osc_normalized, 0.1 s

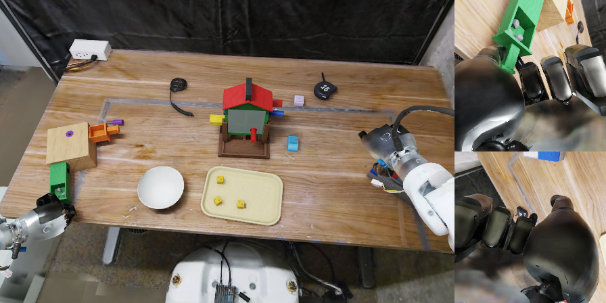R 438 -325 239, 28 -22 -93, -96 -15 -26, 35, tips 3 -135 244, 3 -180 244, 13 -139 144, 30 -147 140, 45 -146 122. L 342 511 50, 74 28 -61, 35 -94 0, 14, tips -36 147 235, -38 170 235, -17 145 149, 0 151 138, 18 158 128. Camera 38 19 900, 52 2 -86, 4 -100 0

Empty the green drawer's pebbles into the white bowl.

[0.000, 0.000, 0.000, 0.000, 0.000, 0.000, 0.24, 0.000, 0.000, 0.000, 0.000, 0.000, 0.000, 0.000, 0.000, 0.000, 0.000, 0.000, 0.000, 0.000, 0.000, 0.000, -0.022, -0.007, -0.002, 0.000, 0.000, 0.000, 0.99, 0.000, 0.000, 0.000, 0.000, 0.000, 0.000, 0.000, 0.000, 0.000, 0.000, 0.000, 0.000, 0.000, 0.000, 0.000]
